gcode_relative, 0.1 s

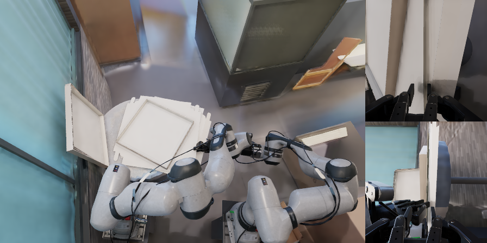R 396 -201 20, 7 100 0, 0 0 -100, 38. L 361 -42 20, 4 71 -71, -5 -70 -71, 28. Camera -130 33 1286, 47 2 -88, 8 -100 2

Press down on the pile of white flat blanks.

T1 G91 G1 X-0.1 Y0.0 Z0.4 A0.0 B0.0 C0.0 S37.6
T2 G91 G1 X0.1 Y2.0 Z0.5 A0.0 B0.0 C0.0 S28.2
